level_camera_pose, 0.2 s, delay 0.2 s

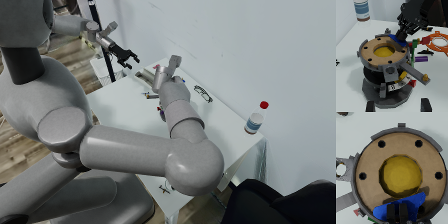R 16 694 656, 13 83 54, 97 2 -26, 5. L -167 632 810, 79 31 -53, -56 1 -83, 50. Camera 878, 0 78 63, 100 0 0
R504673414513583554597502474005 L458658453579531447444501417050

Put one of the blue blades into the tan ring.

R504676414513586549597501474000
